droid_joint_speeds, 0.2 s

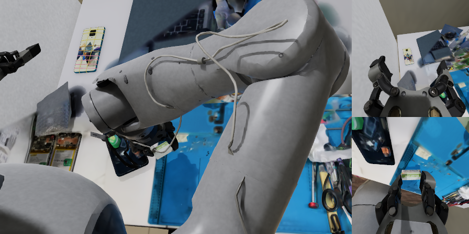R joints 21 -68 -30 -116 33 51 46, 288 -52 76, 4 1 -100, 55 -83 1, 48. L joints 84 -83 -102 -138 68 -8 -66, 459 260 273, 93 -17 -34, -17 -99 3, 121. Camera 16 -337 820, 40 30 -86, 13 -95 -27

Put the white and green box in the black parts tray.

[-0.15, -0.34, 0.17, 0.11, 0.46, 0.44, -0.38, 0.69, 0.00, 0.00, 0.00, 0.00, 0.00, 0.00, 0.00, 0.00]
